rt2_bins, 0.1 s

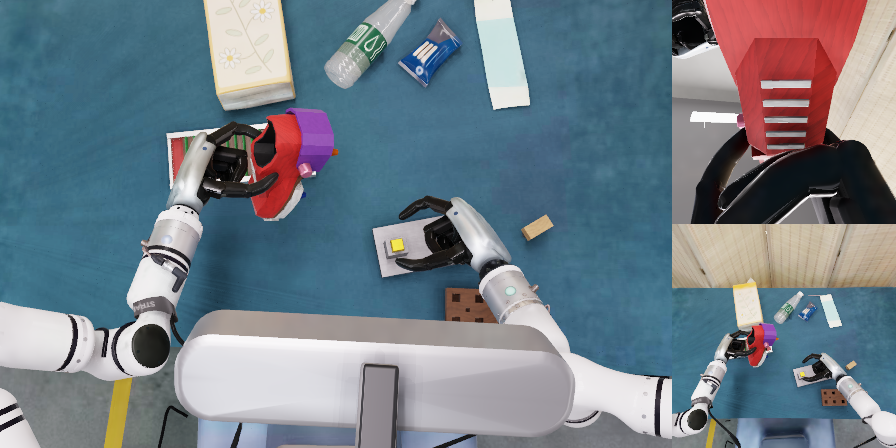R 365 -89 201, 3 98 -17, 94 -8 -33, 65, tips -28 91 126, -41 143 140, -43 79 92, -54 79 74, -68 84 61. L 459 104 258, 37 -92 14, 91 32 -25, 54, tips 34 86 126, 53 135 138, 49 78 87, 63 78 74, 72 83 55. Camera 209 1 1117, 19 1 -98, 3 -100 0

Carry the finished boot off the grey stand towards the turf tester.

0 127 117 128 122 122 127 76 128 128 128 128 128 128 128 128 128 128 128 128 128 128 128 131 128 126 136 127 127 174 128 128 128 128 128 128 128 128 128 128 128 128 128 128 128
